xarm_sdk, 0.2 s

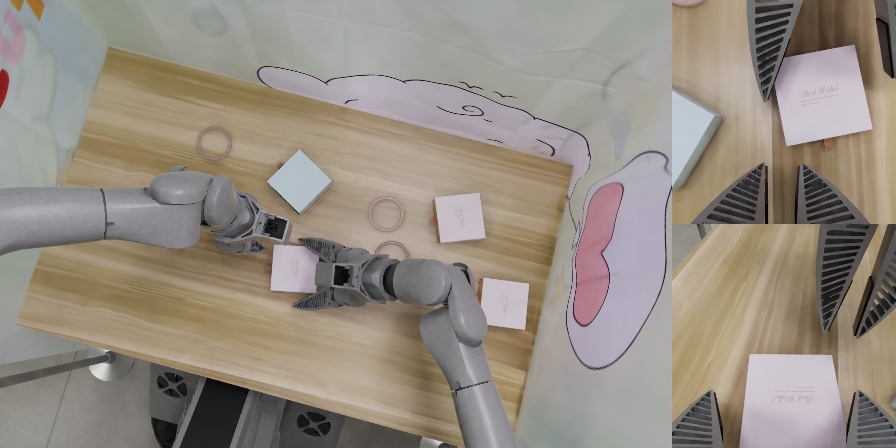R 427 -96 49, -9 67 -74, 98 18 4, 115. L 473 -4 69, -3 -13 -99, -100 0 3, 25. Camera 388 -177 1198, 13 4 -99, 25 -97 0
right.set_servo_cartesian([427.4, -95.7, 49.2, 176.7, -42.5, 102.4])
right.set_gripper_position(813)
left.set_servo_cartesian([472.8, -4.4, 68.6, 178.5, -7.6, -89.9])
left.set_gripper_position(176)

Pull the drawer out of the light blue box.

right.set_servo_cartesian([447.5, -99.0, 64.7, 176.6, -42.0, 98.8])
right.set_gripper_position(825)
left.set_servo_cartesian([521.1, 2.2, 71.2, 185.4, -8.4, -100.5])
left.set_gripper_position(183)
